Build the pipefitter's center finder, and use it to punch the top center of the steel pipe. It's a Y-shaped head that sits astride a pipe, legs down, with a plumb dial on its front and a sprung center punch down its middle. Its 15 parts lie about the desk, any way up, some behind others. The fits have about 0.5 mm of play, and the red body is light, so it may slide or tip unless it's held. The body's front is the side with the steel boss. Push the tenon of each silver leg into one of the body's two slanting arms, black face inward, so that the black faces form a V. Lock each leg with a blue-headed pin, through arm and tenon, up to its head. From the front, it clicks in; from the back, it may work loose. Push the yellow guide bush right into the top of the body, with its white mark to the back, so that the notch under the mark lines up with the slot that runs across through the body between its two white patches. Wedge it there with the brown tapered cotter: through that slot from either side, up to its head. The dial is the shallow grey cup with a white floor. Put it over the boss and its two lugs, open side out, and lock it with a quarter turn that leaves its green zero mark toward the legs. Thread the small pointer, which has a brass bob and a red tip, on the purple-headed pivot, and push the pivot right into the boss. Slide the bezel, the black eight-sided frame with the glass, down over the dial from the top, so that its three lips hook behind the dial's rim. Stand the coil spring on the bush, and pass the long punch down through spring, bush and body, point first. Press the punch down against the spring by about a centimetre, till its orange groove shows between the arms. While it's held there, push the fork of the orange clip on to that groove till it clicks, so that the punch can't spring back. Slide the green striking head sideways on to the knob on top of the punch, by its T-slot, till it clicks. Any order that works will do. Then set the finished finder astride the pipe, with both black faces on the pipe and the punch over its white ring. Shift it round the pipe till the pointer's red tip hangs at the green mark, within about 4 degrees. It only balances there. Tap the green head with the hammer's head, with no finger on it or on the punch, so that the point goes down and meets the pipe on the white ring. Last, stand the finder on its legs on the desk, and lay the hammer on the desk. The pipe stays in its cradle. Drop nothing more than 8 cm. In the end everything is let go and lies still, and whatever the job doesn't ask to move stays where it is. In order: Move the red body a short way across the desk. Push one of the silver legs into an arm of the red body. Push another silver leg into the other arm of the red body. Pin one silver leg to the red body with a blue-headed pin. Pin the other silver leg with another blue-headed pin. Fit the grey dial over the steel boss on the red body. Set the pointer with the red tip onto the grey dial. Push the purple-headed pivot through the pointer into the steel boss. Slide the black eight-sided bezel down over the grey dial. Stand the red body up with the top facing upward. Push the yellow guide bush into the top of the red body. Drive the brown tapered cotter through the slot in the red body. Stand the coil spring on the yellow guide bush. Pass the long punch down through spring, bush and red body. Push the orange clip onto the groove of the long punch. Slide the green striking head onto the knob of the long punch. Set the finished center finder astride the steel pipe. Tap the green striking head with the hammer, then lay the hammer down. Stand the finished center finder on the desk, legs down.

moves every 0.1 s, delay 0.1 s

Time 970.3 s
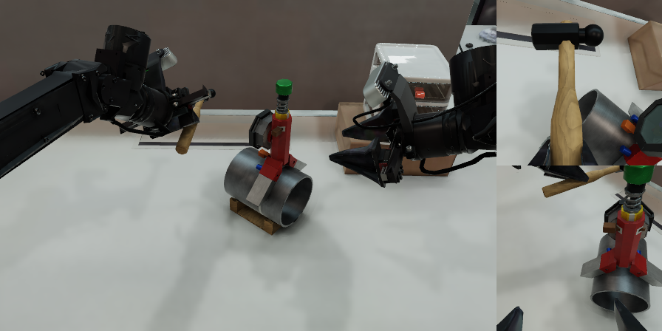C539 R533587369419543539544501590063 L477597401542562566587451490020

L522449474500498479490
L524448475500498478490
L525447476500499476490
L528449476500499475490
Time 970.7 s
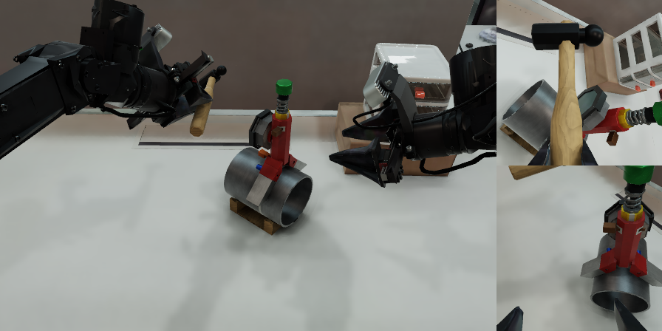C539 R533587369419543539544501590063 L484581392554552566572431495020

L530450476500498474490
L533451478501498472490
L534452480501498470490
L536456483501498468490
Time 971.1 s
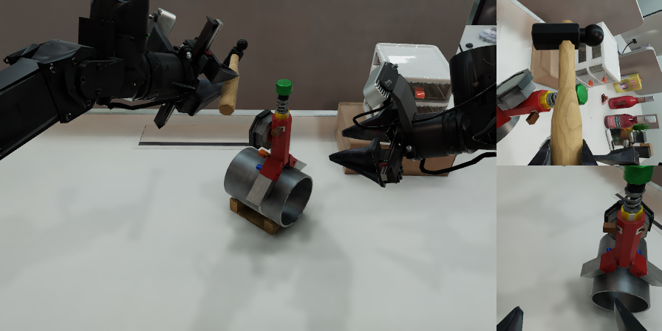C539 R533587369419543539544501590063 L496567383566535567548412499020

L537459484500497468490
L537468487500497469490
L536475488500498469490
L520490494502498479490
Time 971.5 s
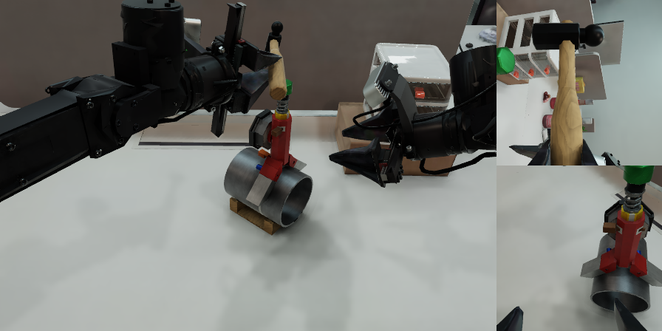C539 R533587369419543539544501590063 L511559378572512568514401503020

L505502499503498488490
L496504502503498495490
L494498503503498496490
L497491501504499496490
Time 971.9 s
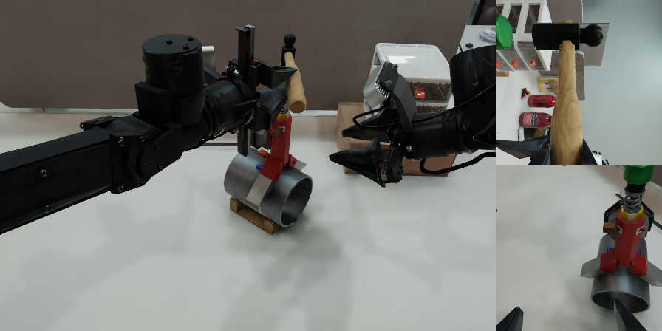C539 R533587369419543539544501590063 L515563377572505569502400505020

L499489500504499497490
L499488499504499498490
L498489500503499498490
L498490500503500498490
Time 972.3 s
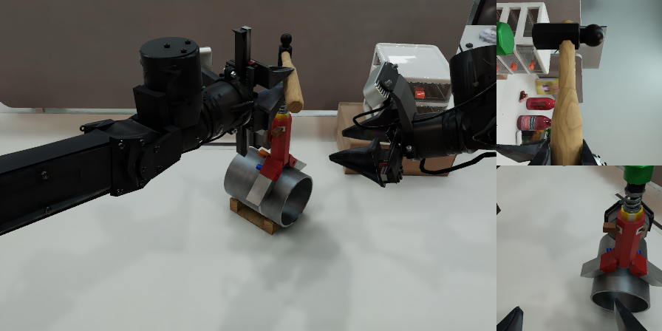C539 R533587369419543539544501590063 L514563377572504570501400504020

L499490499503500498490
L500490499503500498490
L499493499
L499495499
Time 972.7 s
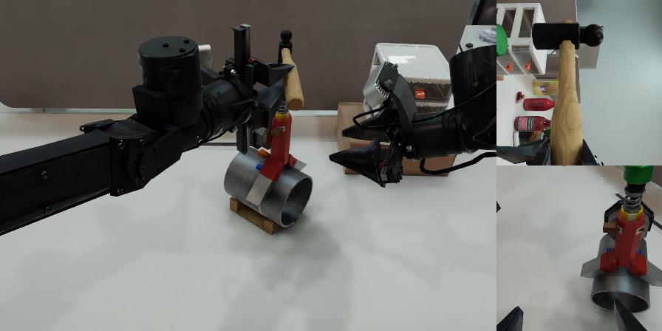C539 R533587369419543539544501590063 L514562378572502570500400502020

L499496499
L499497499
hold
hold
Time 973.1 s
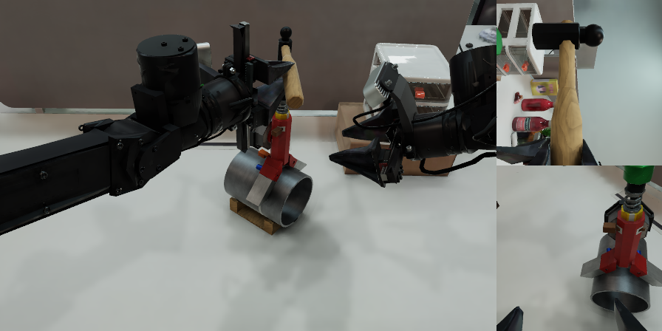C539 R533587369419543539544501590063 L514561377572501570499400501020

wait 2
L502502499
L505504498
L503535500
L502565501
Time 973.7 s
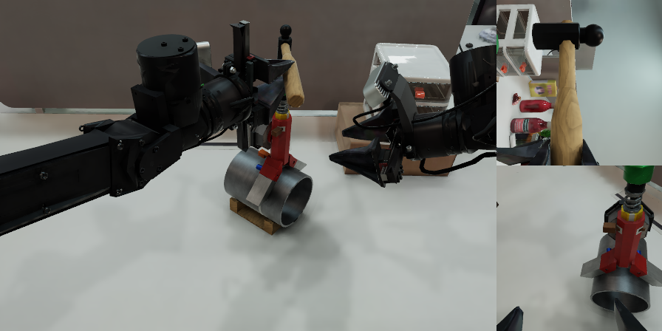C539 R533587369419543539544501590063 L514562377571499570498400500020

L501553502
L502522501
L502517501495501502490
L502518501495501503490
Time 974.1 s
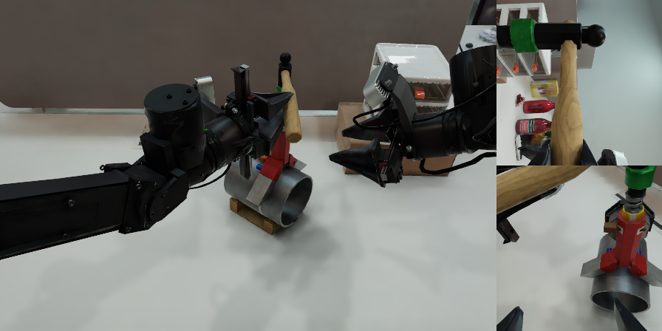C539 R533587369419543539544501590063 L515572376571495570497400496020

L502518501495501503490
L502518501495501503490
L502517501495501502490
L502515501495501502490
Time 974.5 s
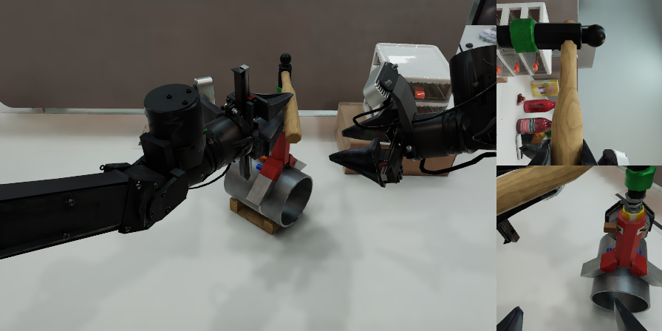C539 R533587369419543539544501590063 L515573377572496570497400497020

L502514500496501502490
L502514500496500502490
L501513501496500502490
L500512502496500502490
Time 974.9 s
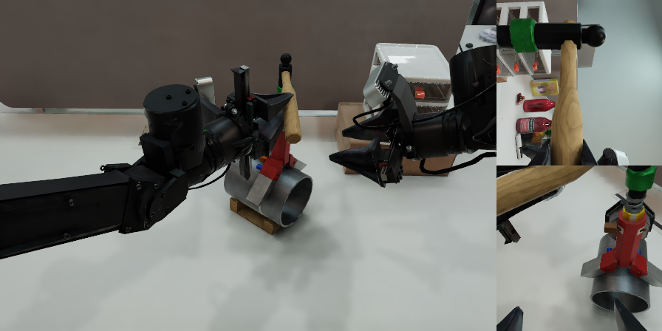C539 R533587369419543539544501590063 L515573377572495569497400496020

L501511501496500502490
L501511500496500502490
L501501499497500502490
L501492499497500502490
L501478499497500502490
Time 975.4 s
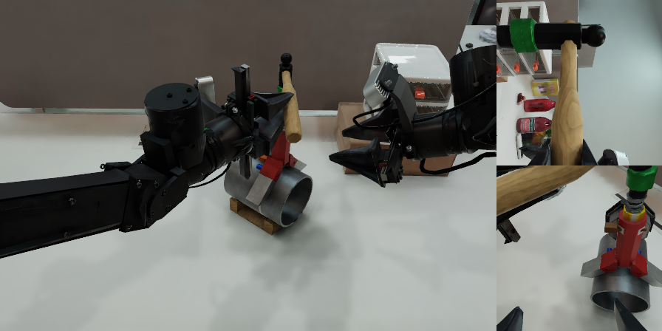C539 R533587369419543539544501590063 L515572377572497569498400498020

L499465499
L499459498
L498454497504499497490
L498460496506499496490
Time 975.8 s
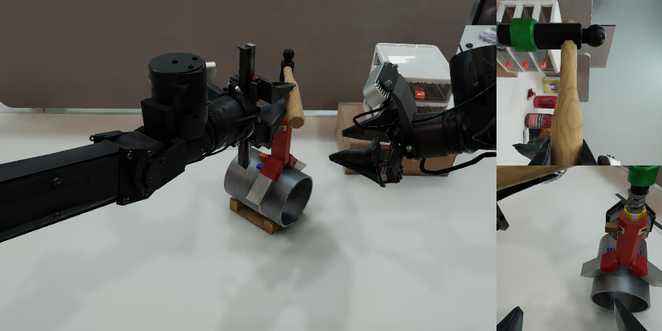C539 R533587369419543539544501590063 L515569378572508569503400508020

L497464496508499495490
L497465496510499494490
L497465497510500494490
L497465497510500494490
L497465496510500494490
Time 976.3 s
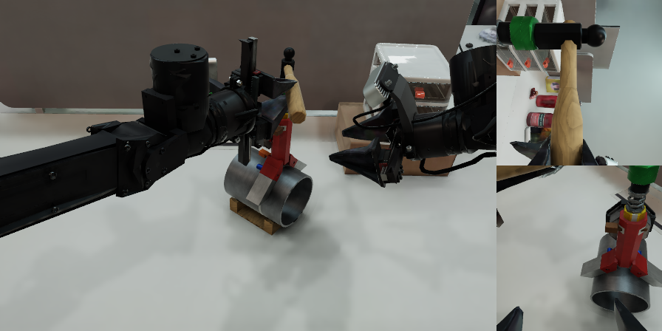C539 R533587369419543539544501590063 L515568378572509569504401509020

L497468497509500495490
L498476498507500496490
L499488499504500498490
L500497500
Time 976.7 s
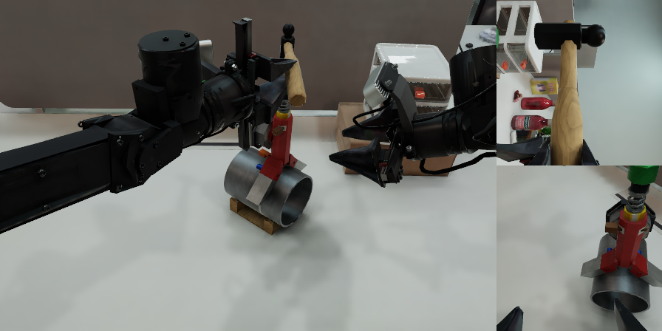C539 R533587369419543539544501590063 L515560377572501570499400502020

hold
hold
R498506508501502502484 L491497502500496505490
R495512516502504503484 L482494503500493510490
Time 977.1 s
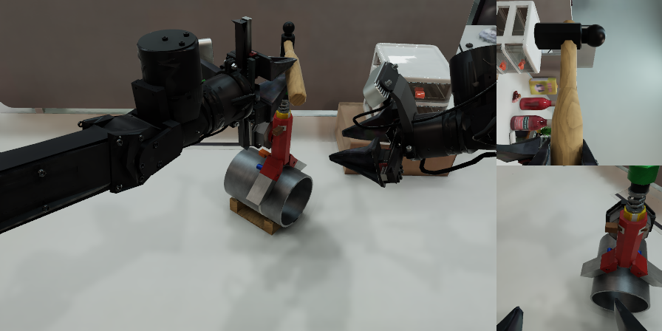C539 R533587369418542540544500590060 L515560377572501570500400501020

R489521528502508505491 L465498503499487519490
R485525537503511507500 L452504502498483526490
R483527541504513509500 L445523501496482532490
R484525542505514510500 L444537500494484534490
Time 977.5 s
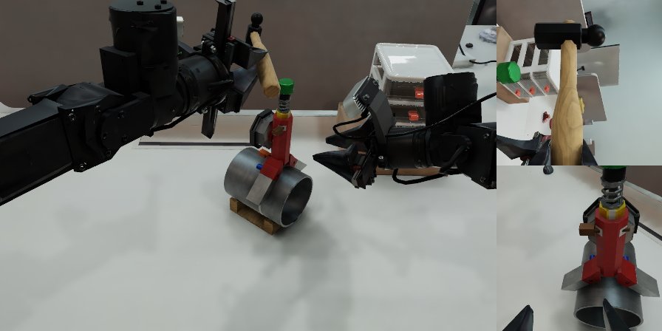C539 R528597379421537549553501585048 L502557376559516579523403503020

R487517534505512509500 L448550499492487534490
R490510525505509508500 L451557498492489533490
R497502514504506505500 L455560497492491531490
R503499507502504503500 L457559497492493529490
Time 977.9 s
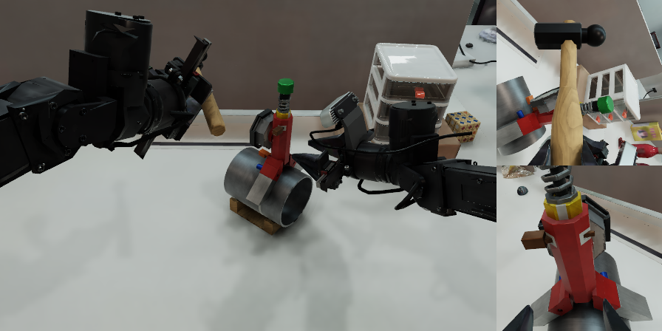C539 R523605390425527560563503578048 L483572375534541584558420515020

R504497503 L459559496492494527490
R502498501 L461560496492495526490
L464561496492496525490
L466561497492496524490
